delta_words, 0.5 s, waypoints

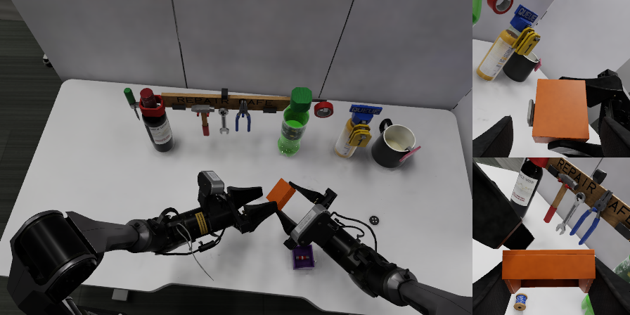R 103 742 287, -65 20 73, 61 -43 66, 53. L 56 739 282, 92 10 37, 35 -63 -70, 68. Camera 938, 0 89 46, 100 0 0

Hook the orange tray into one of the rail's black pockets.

R right 0 tipaway 0 close 11 L left 24 up 7 near 10 tipaway 1 open 1
